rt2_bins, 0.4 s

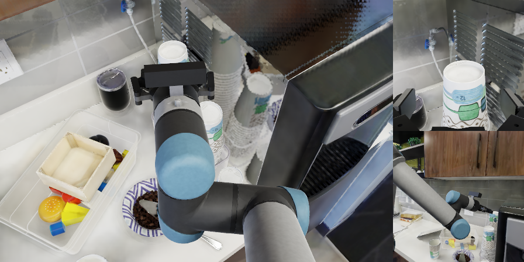R 578 -244 374, 84 -43 -34, -46 -89 -3, 85. Camera 145 -5 895, 46 -32 -83, -57 -82 0

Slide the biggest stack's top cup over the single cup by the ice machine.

0 128 126 128 124 125 128 0
